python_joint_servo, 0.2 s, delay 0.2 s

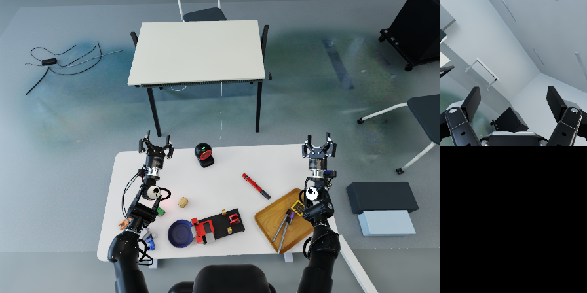R joints 53 -22 41 22 12 27 31, 650 -433 377, 93 -11 34, -34 -60 73, 87. L joints -50 19 -48 -52 -17 -7 -20, 667 269 386, 97 -9 23, -7 80 60, 87. Camera 79 -10 1292, 49 1 -87, -1 -100 -2
right.servo_j([0.924, -0.378, 0.710, 0.377, 0.209, 0.472, 0.538])
right.gripper.move(0.087)
left.servo_j([-0.876, 0.331, -0.844, -0.906, -0.296, -0.126, -0.346])
left.gripper.move(0.087)

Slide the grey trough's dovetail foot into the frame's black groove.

left.servo_j([-0.652, 0.684, -0.923, -1.558, -0.568, 0.393, -0.156])
